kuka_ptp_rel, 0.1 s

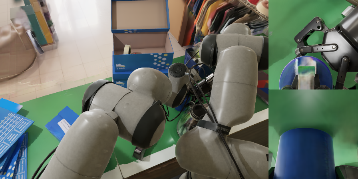R joints -34 57 -13 -97 51 99 16, 439 -452 52, 8 82 -56, -100 9 0, 81. L joints -56 56 -2 -85 -4 168 -9, 437 -449 117, 22 -40 -89, -72 -68 13, 23. Camera -97 58 1003, 58 -24 -78, -38 -93 0

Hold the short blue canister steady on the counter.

R: PTP_REL {A1 0.05, A2 -0.05, A3 -0.04, A4 -0.08, A5 0.02, A6 -0.26, A7 0.01}
R: GRIP(39.8)
L: PTP_REL {A1 0.24, A2 -1.00, A3 -0.12, A4 -1.25, A5 -0.02, A6 0.27, A7 0.14}
L: GRIP(0.0)
